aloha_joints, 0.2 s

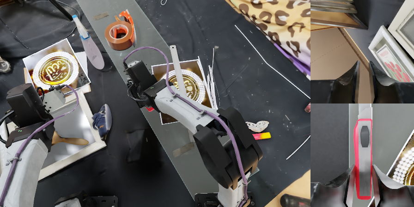R joints 35 117 80 -21 2 4, 385 39 38, 46 27 -85, 52 -86 0, 29. L joints 17 74 43 -8 -30 80, 292 442 167, 49 68 -55, -49 -31 -82, 15. Camera 77 2 762, 37 -1 -93, -3 -100 0
[0.301, 1.300, 0.742, -0.134, -0.528, 1.393, 0.18, 0.617, 2.038, 1.389, -0.362, 0.042, 0.067, 0.33]

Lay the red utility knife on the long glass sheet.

[0.301, 1.300, 0.742, -0.134, -0.528, 1.393, 0.19, 0.621, 2.044, 1.379, -0.237, 0.065, 0.087, 0.00]
